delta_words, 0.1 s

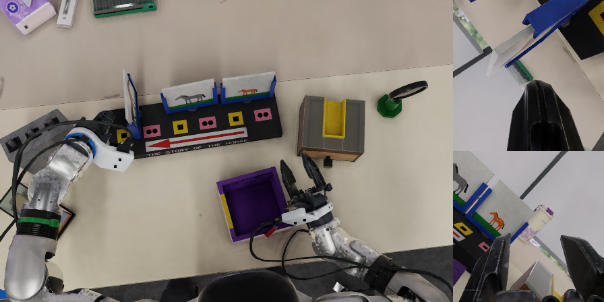R 128 834 221, -42 -22 88, 71 -68 17, 43. L -230 829 313, 21 62 76, -55 71 -44, 0. Camera 958, 0 96 28, 100 0 0

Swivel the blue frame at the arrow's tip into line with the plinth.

R right 17 down 12 near 4 tipnear 7 cw 5 tipleft 8 open 1 L down 11 near 5 tipaway 1 ccw 5 tipright 11
